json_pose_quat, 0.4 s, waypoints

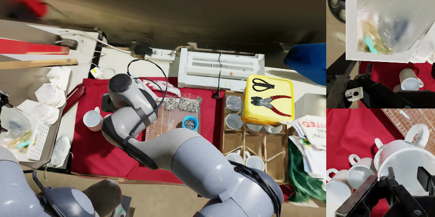R 375 218 211, 3 1 -100, -51 -86 -2, 43. L 219 622 350, 0 0 -100, 97 25 0, 88. Camera 70 6 1212, 35 9 -93, 25 -97 0
{"right": {"position": [0.375, 0.218, 0.211], "rotation": [0.010, -0.964, 0.265, -0.010], "gripper": 0.043}, "left": {"position": [0.219, 0.622, 0.350], "rotation": [0.000, -0.613, -0.790, 0.001], "gripper": 0.088}}

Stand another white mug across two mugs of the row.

{"right": {"position": [0.374, 0.297, 0.193], "rotation": [-0.001, -0.998, 0.065, 0.001], "gripper": 0.064}, "left": {"position": [0.219, 0.621, 0.350], "rotation": [-0.001, -0.615, -0.788, 0.000]}}
